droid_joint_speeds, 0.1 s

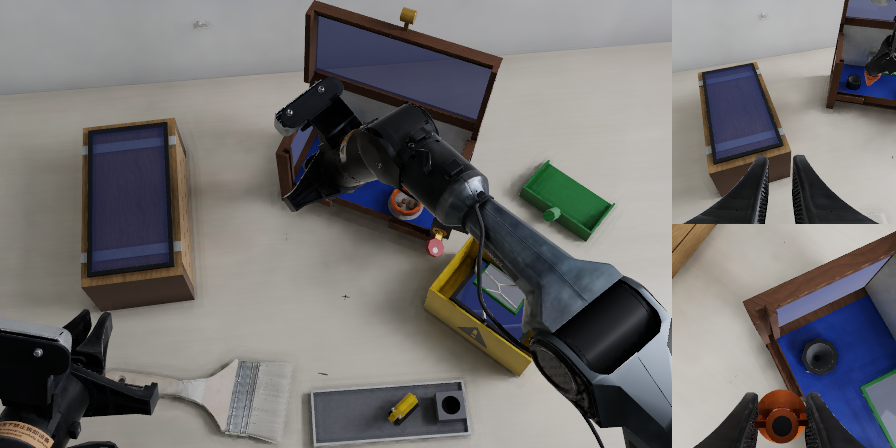R joints 31 127 -111 3 50 -5, 480 -13 144, 41 29 -86, 56 -83 -1, 26. L joints -14 45 -35 -3 25 4, 258 226 281, 85 -24 -47, -29 -96 -2, 14. Camera 4 33 950, 44 -6 -89, -13 -99 0

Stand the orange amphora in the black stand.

[-0.04, 0.26, -0.34, -0.04, 0.03, 0.06, 0.79, 0.00, 0.00, 0.00, 0.00, 0.00, 0.00, 0.87]
